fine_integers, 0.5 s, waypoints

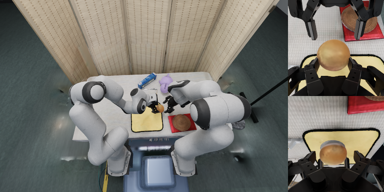R 356 -123 110, -4 56 -83, -100 -3 3, 84. L 358 -66 93, 3 -57 -82, -100 -4 -1, 60. Camera -172 40 1135, 53 1 -85, 0 -100 -1
35556,-12343,10998,-19120,18746,6187,8443,35779,-6650,9336,19170,-18490,6015,6002

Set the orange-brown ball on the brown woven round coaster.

35961,-10746,9308,-19085,18424,6063,8455,35754,-6770,9358,19143,-18465,6035,1995
